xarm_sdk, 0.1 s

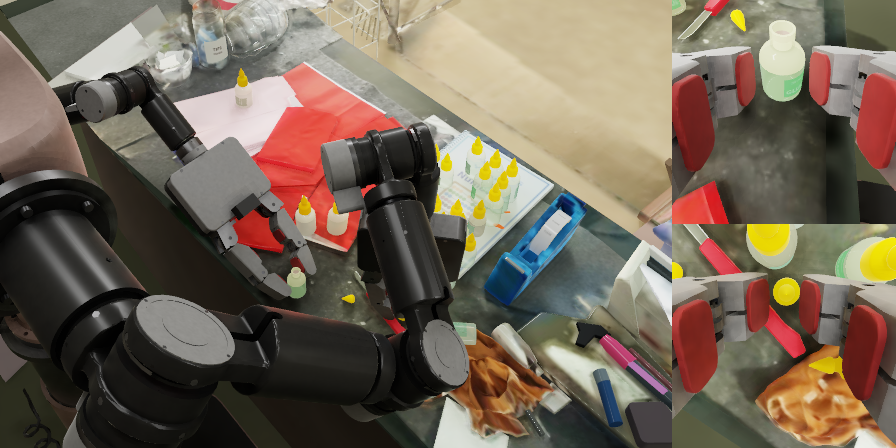R 437 -293 19, 10 8 -99, 62 -78 0, 28. L 335 -137 23, 12 -81 -57, -99 -15 1, 47. Camera -62 -719 986, 42 50 -76, 76 -64 0
right.set_servo_cartesian([437.4, -292.6, 18.7, 179.9, -7.6, 38.6])
right.set_gripper_position(227)
left.set_servo_cartesian([335.0, -136.7, 22.8, 178.7, -55.0, -80.2])
left.set_gripper_position(376)

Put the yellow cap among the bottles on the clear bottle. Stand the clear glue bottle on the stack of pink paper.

right.set_servo_cartesian([437.5, -292.7, 17.9, 179.8, -7.6, 39.0])
right.set_gripper_position(124)
left.set_servo_cartesian([335.4, -136.4, 23.2, 179.8, -55.0, -81.1])
left.set_gripper_position(17)
